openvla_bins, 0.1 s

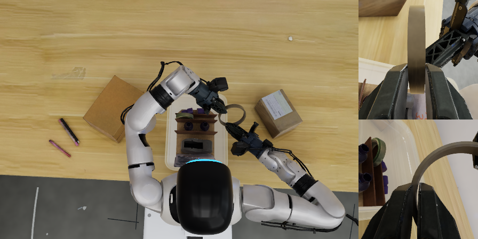R 154 20 945, -71 -57 42, 22 -74 -64, 4. L 134 -30 906, 71 48 52, 8 68 -73, 12. Camera 1091, -1 -30 -95

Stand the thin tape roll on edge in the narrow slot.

128 128 128 127 128 128 73 128 128 128 128 128 128 0
